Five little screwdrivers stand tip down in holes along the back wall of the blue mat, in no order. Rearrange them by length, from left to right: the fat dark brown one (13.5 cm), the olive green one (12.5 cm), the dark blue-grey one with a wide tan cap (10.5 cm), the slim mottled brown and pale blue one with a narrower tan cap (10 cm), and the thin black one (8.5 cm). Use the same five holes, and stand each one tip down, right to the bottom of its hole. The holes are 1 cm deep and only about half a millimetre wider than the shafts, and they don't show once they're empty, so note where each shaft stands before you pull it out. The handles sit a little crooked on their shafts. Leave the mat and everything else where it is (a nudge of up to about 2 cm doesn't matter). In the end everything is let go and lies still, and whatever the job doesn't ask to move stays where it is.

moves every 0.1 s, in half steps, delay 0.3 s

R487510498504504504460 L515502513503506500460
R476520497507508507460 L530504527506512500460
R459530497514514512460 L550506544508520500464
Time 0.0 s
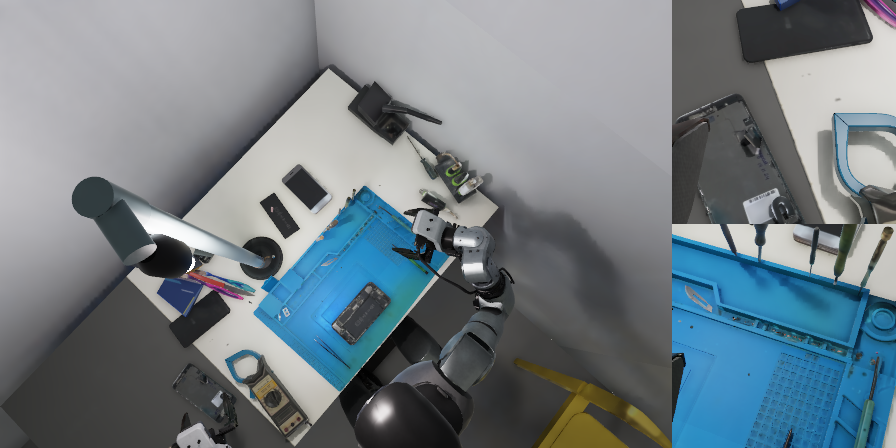C579 R539726286424561523534507594082e589720249 L435728198466559573590497544082e480723150

R453536496516516512474 L560508551510526499483
R451536496518516514486 L561508553511526501493
R455530498519514512500 L562508554510526502500
R455528498518512511500 L562508557510528502500
R456528496519512509500 L566508559510528502500
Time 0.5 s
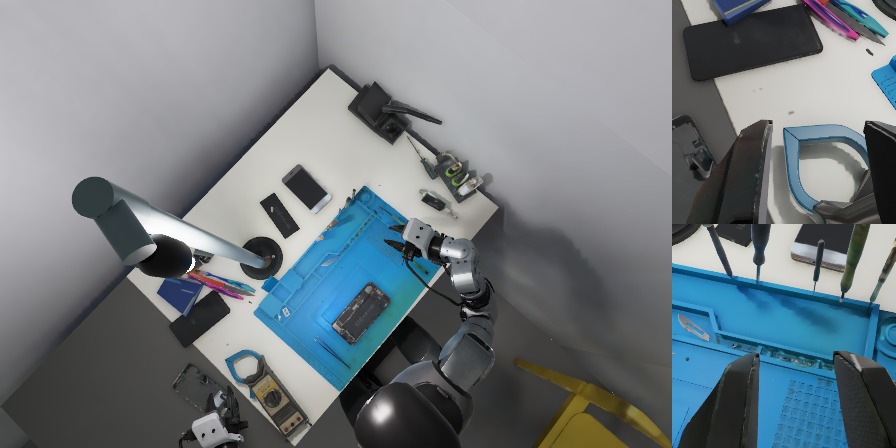C579 R532733285421552533542507590025e583729243 L444729206476555580594494533033e482726152

R466516495515508508500 L547504543507522502500
R475512496511504506500 L549502545508522503500
R479506498510502505500 L553504549510524502500
R478510496507502505500 L565506557513528502500
R482506495506502503500 L549502542510522502500
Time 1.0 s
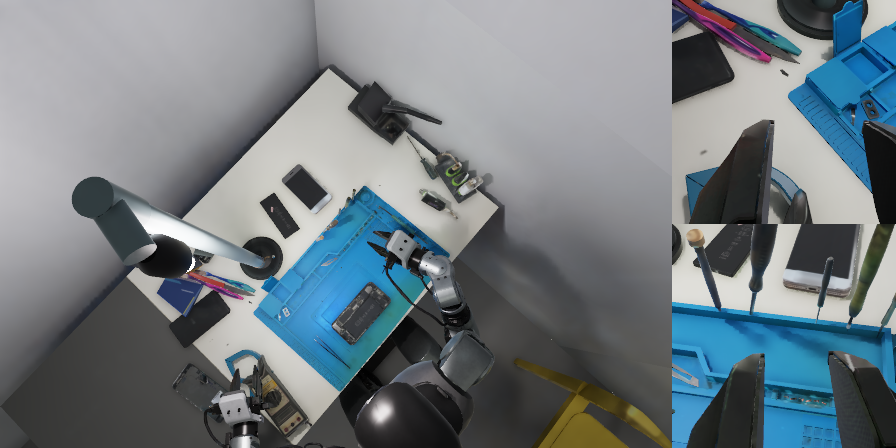C579 R524740284421542546551502586022e575737230 L457731216491549587599492515033e486732156

R487504495 L550502544510522502500
R492500494 L556506549510524502500
R492498494 L569508559513528502500
R493498493 L552504545510522502500
R493498493 L552504542510522502500e508506509
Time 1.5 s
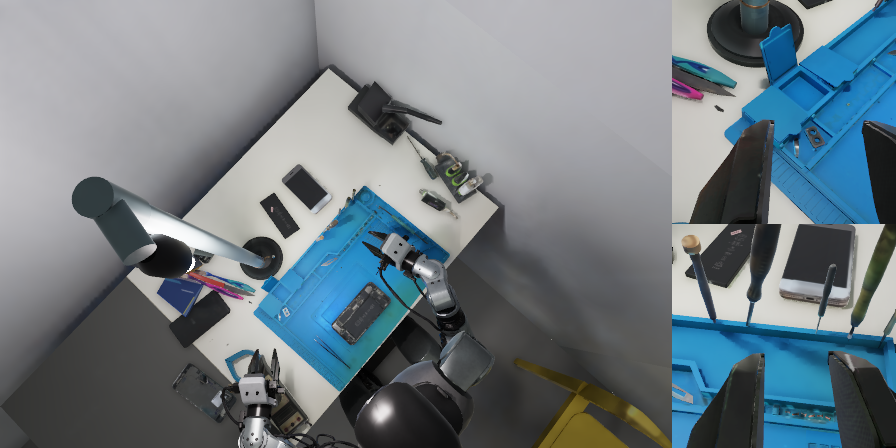C579 R521742284422538550554501584022e573738227 L468732226505542591600491498033e489735160

R495496494 L556506547510524502500e508506509
R496494498e508498503 L571508557513530499500
L554506545510522499500
L554504545511522501500
L557504548513524502500
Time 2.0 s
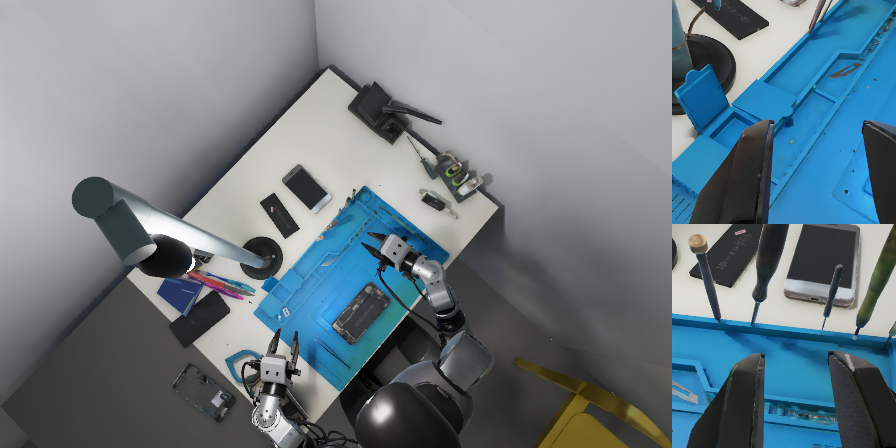C579 R521742284422538550554500584022e573738227 L480734236521535591598492481033e492738163

L564506556513528502500
L549504542510520502500
L545504538510518502500
L542502535510516502500
L541500536508516503500
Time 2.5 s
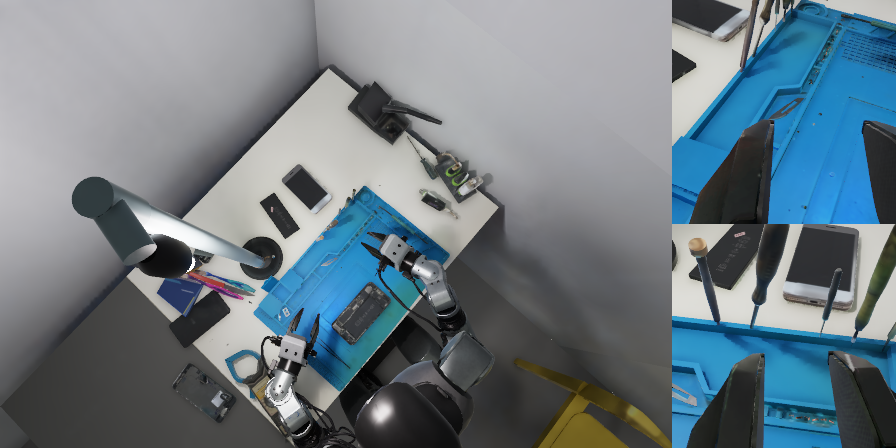C579 R521742284422538549553500585022e574738227 L492735245537528589593493464033e494740168

L535500530507514502500
L530500524507512502500
L525500518504510502500
L522496515506510503500
L519494515506508503500
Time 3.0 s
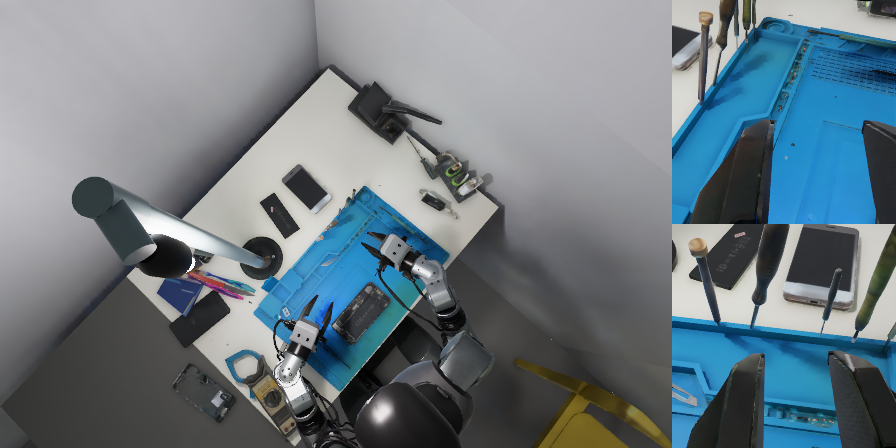C579 R521742284422538549553500585022e574738227 L500737251546524586589495454033e495740172

L519494515506508500500
L518494514506506500500
L518496514504506502500
L516494512504506502500
L514494509504506502500
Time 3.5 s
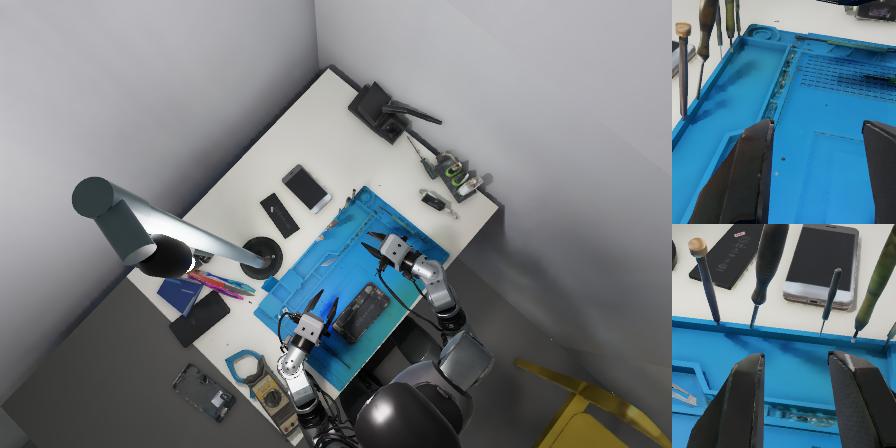C579 R521742284422538549553500584022e574738227 L503738254550522584587495450033e496740174

L510492505504504502500
L508492503
L508492503
L507492505
L506492503
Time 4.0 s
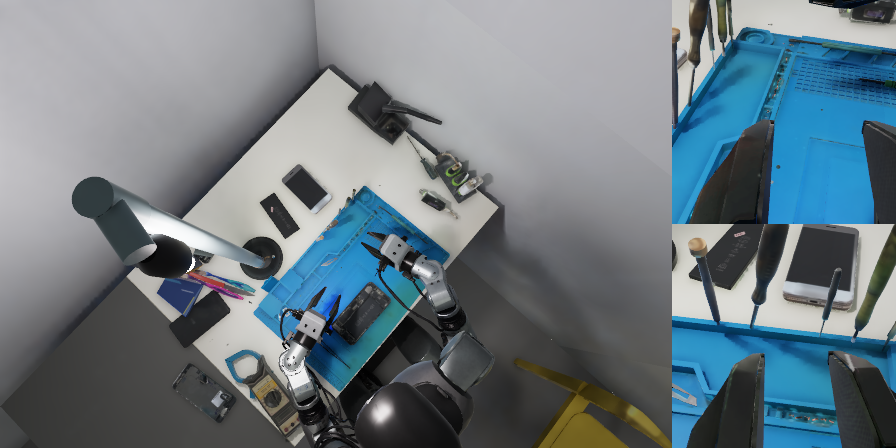C579 R521742284422538549553500584022e574738227 L504738255551522583586496449033e496740175

L504494502
hold
hold
hold
hold
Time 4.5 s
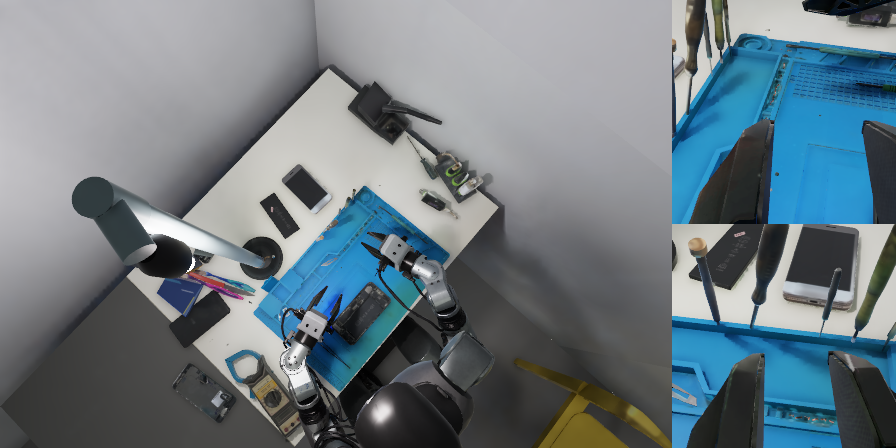C579 R521742284422538549553500584022e574738227 L505737255552521583585497448033e496740175

R512502492500500500505
R522502486500500500505
R506506492500498506500
R487508504501498510500
R459522518498498515500
R441530524496498520500
R442528523496498517500
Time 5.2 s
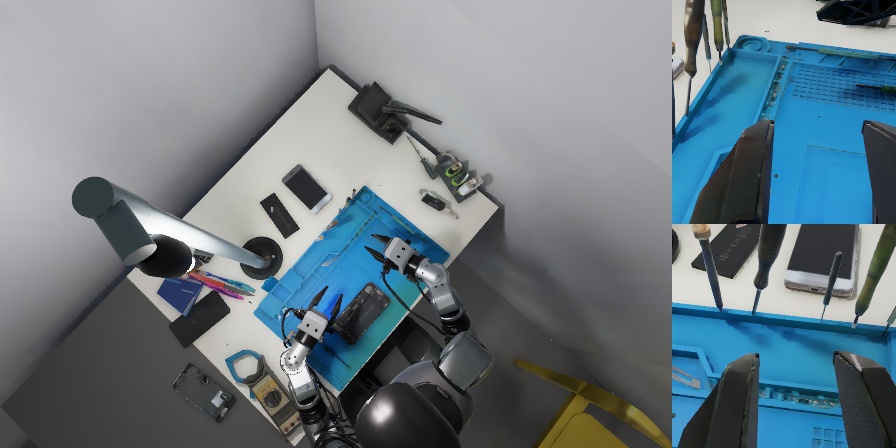C579 R523743282421538549553501585026e575738225 L505737256552521583585497447033e496740175

R442530523496498517500
R439530522496498517500
R439530522496498517500
R452524516498496513500
R460516512498496510500
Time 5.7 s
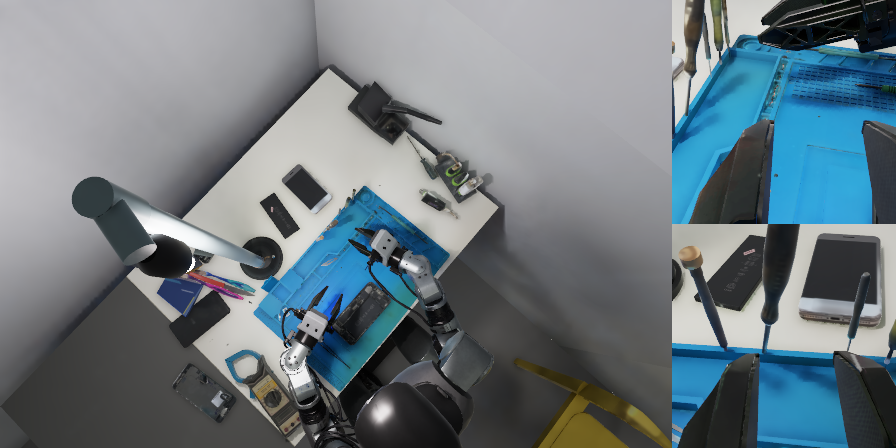C579 R512749288417529548553509585026e568739226 L505737256552521583585497447033e496740175

R463510512498498510500
R465506512500498508500
R471506510498498507500
R476504506
R481498506
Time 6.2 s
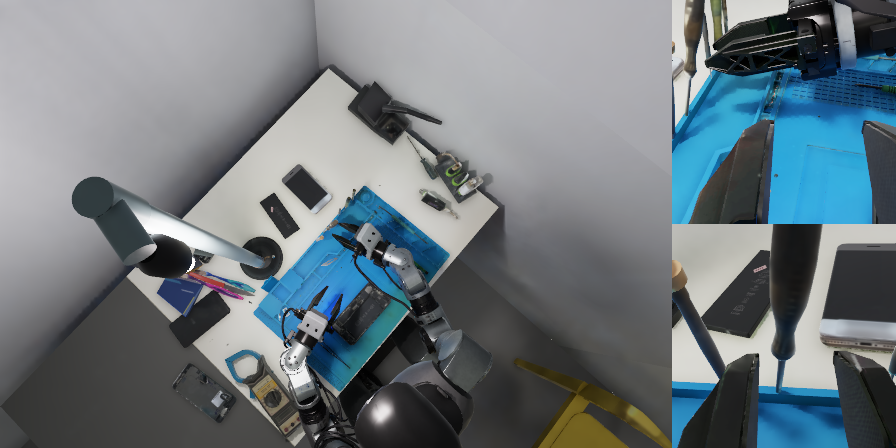C579 R502754291415524546550515585026e562739230 L505737256552521583585497447033e496740175

R484496506
R481492506
R480492507
R480492507
R484494506
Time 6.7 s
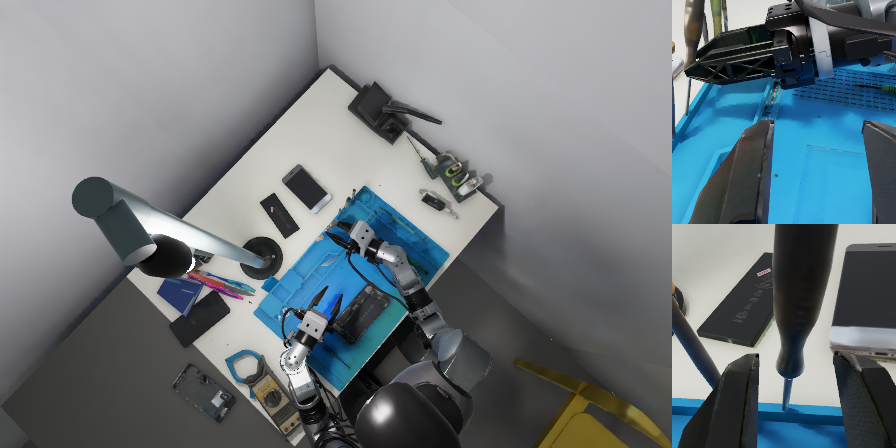C579 R499755293414523546550517585026e559739232 L505737256552521583585497447033e496740175

R489494502
R491492502
R491492502
R493492501
R492492500
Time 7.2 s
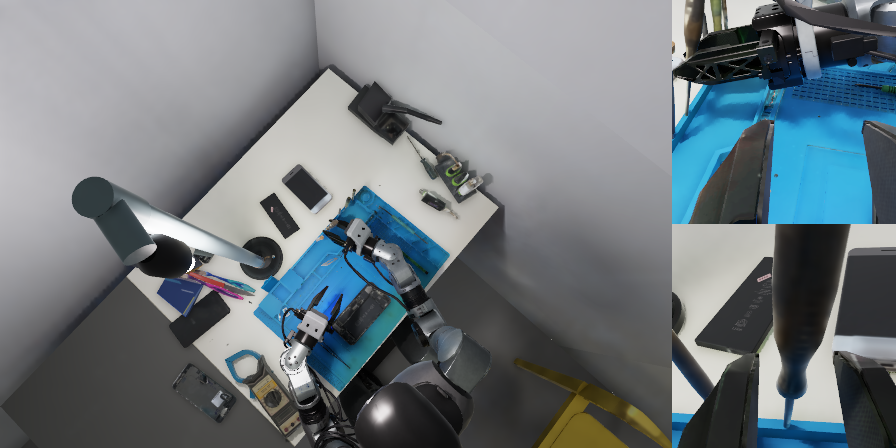C579 R497755294414523546550518585026e558738234 L505737256552521583585497447033e496740175

R494492500
R494494500
R496496498
hold
hold
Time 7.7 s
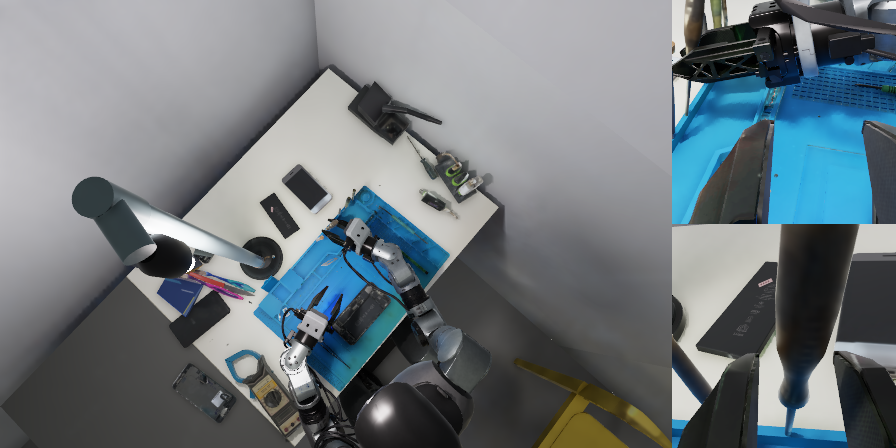C579 R496755294414522545549517585026e558738234 L505737256552521583585497447033e496740175

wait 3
R500500500501500501473
R500500500501500501473
R500502500500500500487
R501504499499500499492
R496504498502500490492
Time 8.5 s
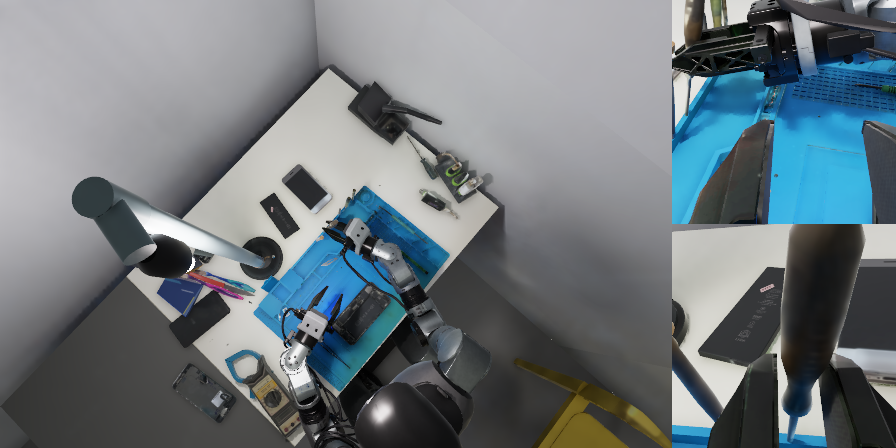C579 R496754294413521545549517586011e557738234 L505737256552521583585497447033e496740175

R492502497504502480492
R489502497506502473492
R489502497504502472492
R493500498502500482492
R497498500502500490492
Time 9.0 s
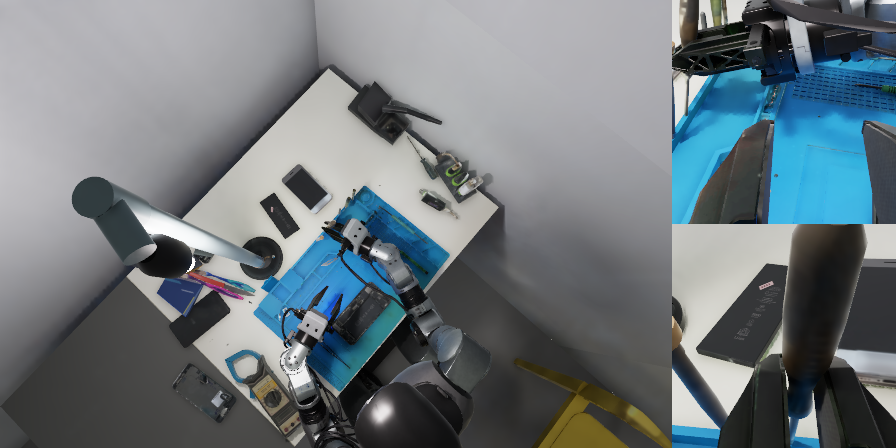C579 R495754294414524546550514586009e557738234 L505737256552521583585497447033e496740175

R500492500
R500488500
R501482501
R500480500
R499480501
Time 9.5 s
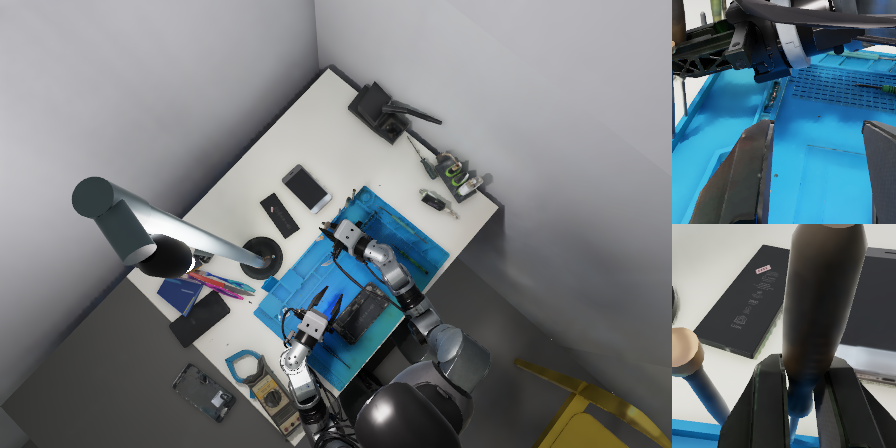C579 R494753293418533547552506585009e556738235 L505737256552521583585497447033e496740175

R499482501
R500488500
R500492500
R499494501
hold
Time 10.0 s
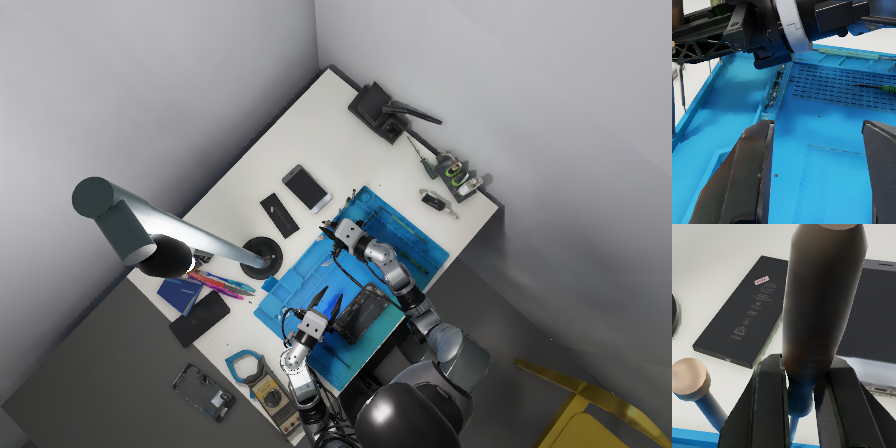C579 R494750294418533547552506585009e555737236 L505737256552521583585497447033e496740175

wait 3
R513494496
R529492493
R533492470500490497492
R528496450500482494492
R519498432500476494492
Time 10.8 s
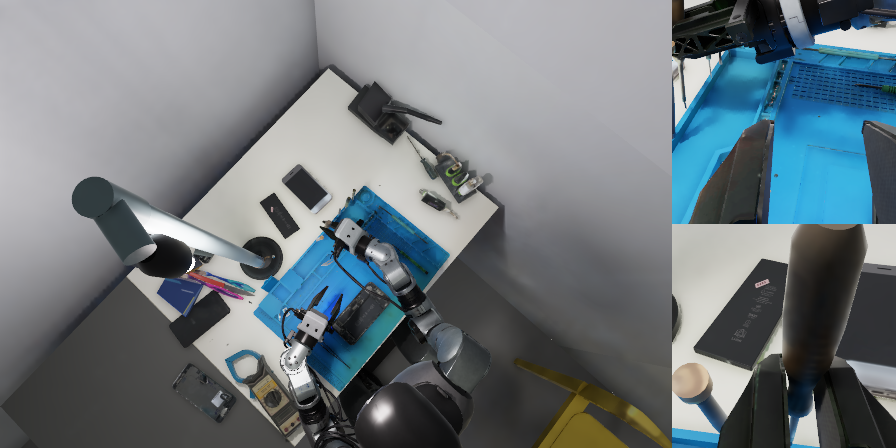C579 R495749293418533547552505586009e556738236 L505737256552521583585497447032e496740175

R507498418499470493492
R504498424500472492492
R505500422500472492492
R507504418500470492492
R508504423500472492492
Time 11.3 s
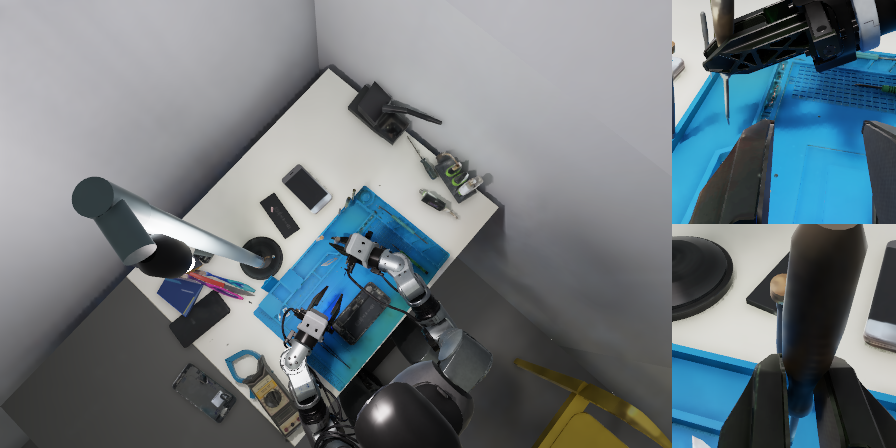C579 R500749282414537535538503592009e564739232 L505737256552521583585497447032e496740175

R507502424500474492492
R504504429499478493492
R504504439499482493492
R500504452500488494492
R496504463500494497492
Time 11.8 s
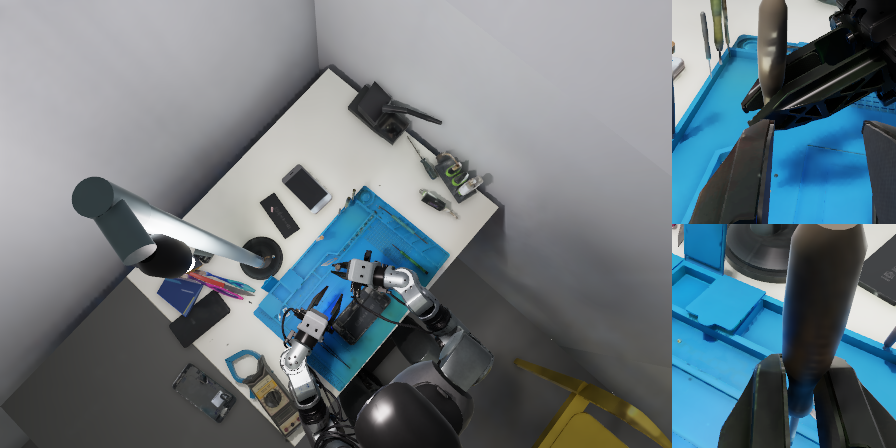C579 R502749265411542516517500598009e571738229 L505737256552521583585497447032e496740175

R494506470
R495506477497500497492
R498506480
R498506486
R496504487
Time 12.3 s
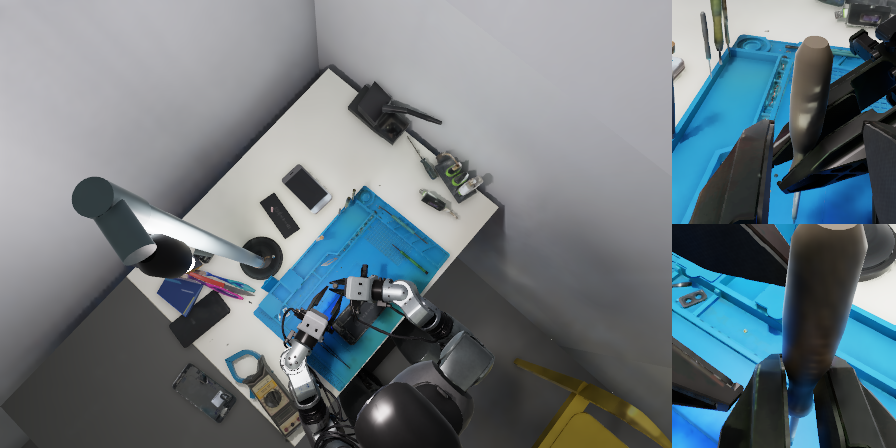C579 R500748255410544508509499600009e573738227 L505737256552521583585497447032e496740175

R496506487
R496506487
R499506490
R502506496
R503504497
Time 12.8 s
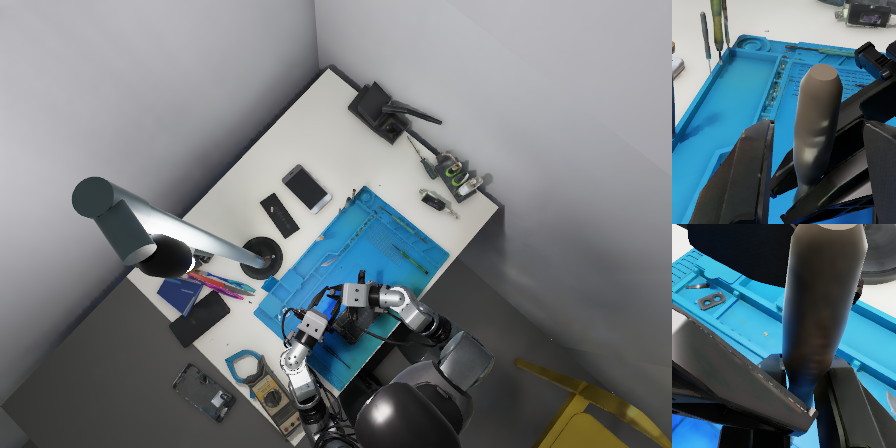C579 R499749252411545508508499600009e572738226 L505737256552521583585497447032e496740175

R504504499
R504504499
R503504500
R503504500
hold
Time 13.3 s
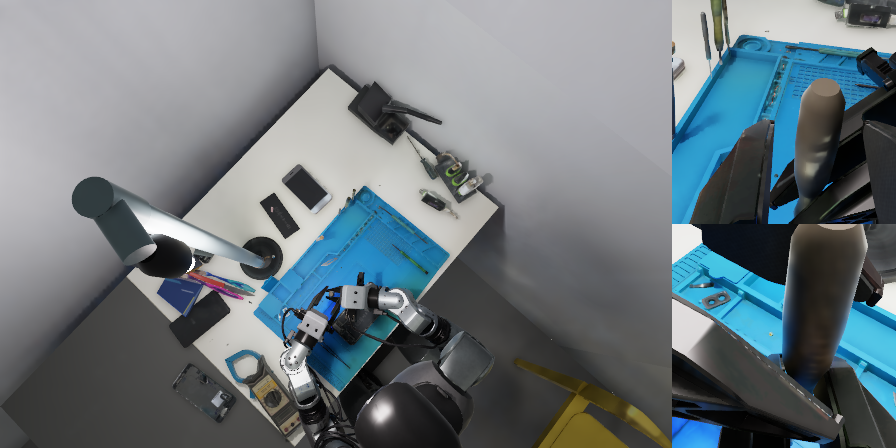C579 R499749251411545508508499600009e572738225 L505737256552521583585497447032e496740175

hold
hold
hold
L500500500500500500468
L500500500500500500468
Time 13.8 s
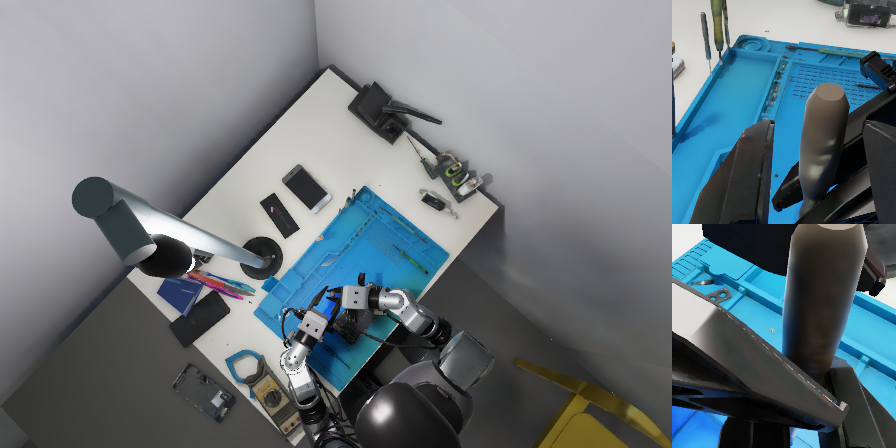C579 R499749251411545508509500600009e572738225 L505737256552521583585497447032e496740175

L500500500500500500482
L501500499500500500492
L501500499500500500492
L501500499500500500492
hold
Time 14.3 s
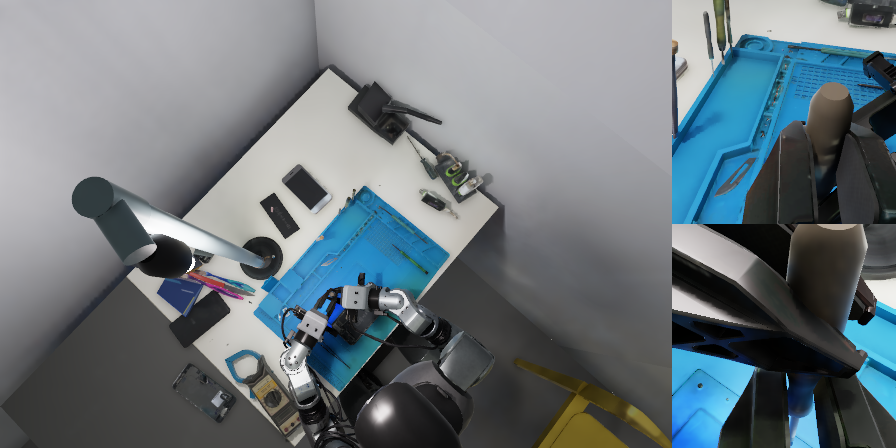C579 R499749251411545508509500600009e572738225 L505737256551521583585498448009e496740175

hold
R500500500500498500514
R500500500500498500513
R500500500500498500509
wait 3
R517498498
R536498498
R560496497
R570492496
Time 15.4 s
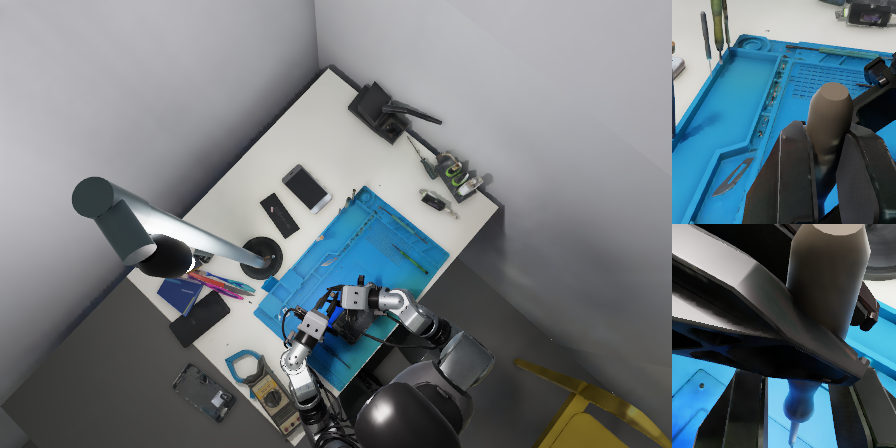C579 R499749251411545507508500600020e573738224 L505737255552521583585498448009e496740175

R565492509503504506500
R550492522504506507500
R532496547504512507500
R521506565503518506500
R514510579500522506500
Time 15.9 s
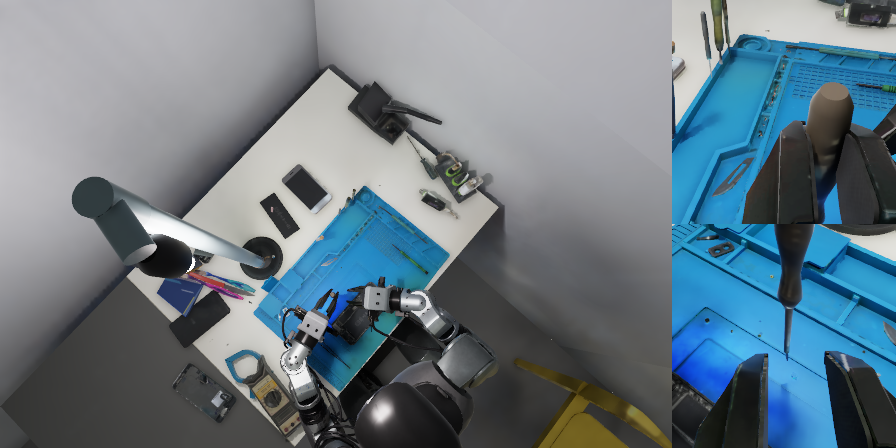C579 R512750251411545509510500600020e583735218 L505737255552521583585498448009e496740175

R513512586500524506500
R513514583500524506500
R514514581500526506500
R514514584500526506500
R513514583500524506500
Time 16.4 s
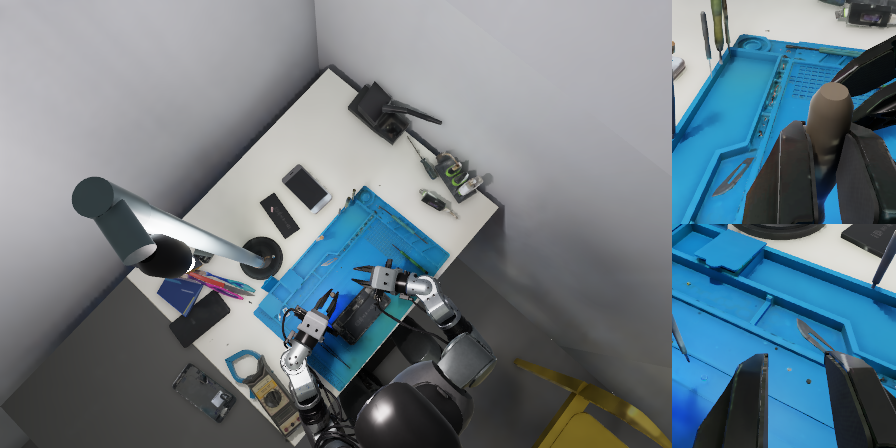C579 R515751265411540521522499598020e581735220 L505737255552521583585498448009e496740175

R514516584500524506500
R516514586501526504500
R517512584501526504500
R516512586501526504500
R514514587501524507500
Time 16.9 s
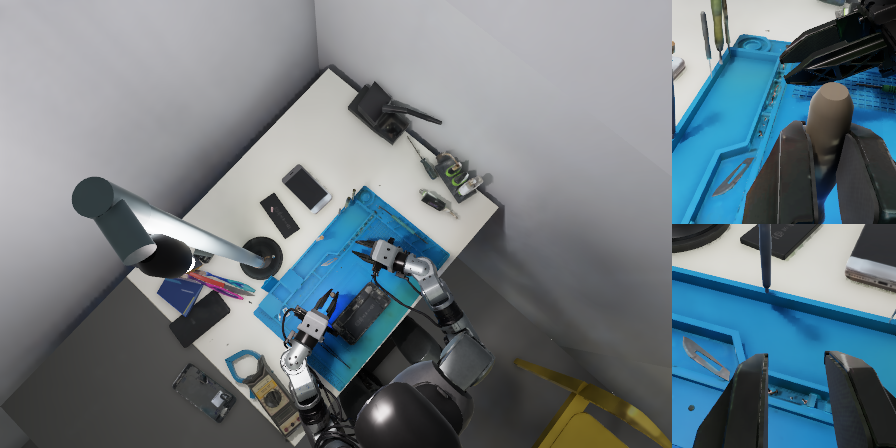C579 R515754282414536536538500592020e575737227 L505737255552521583585498448009e496740175

R512510567501520504500
R501508558500516503500
R490504552500512503500
R489502548501508501500
R488504535500506500500
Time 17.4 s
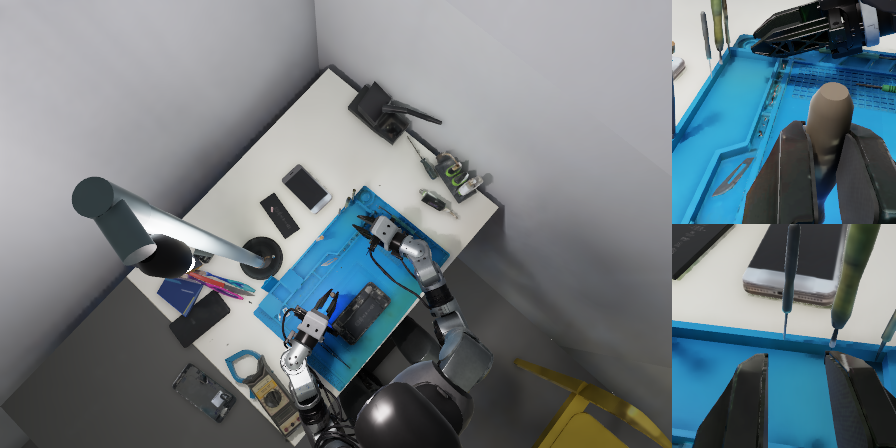C579 R516757298419533549553502585020e569737234 L505737255552521583585498448009e496740175

R486500529
R485498525
R486496521
R488496516
R492494512
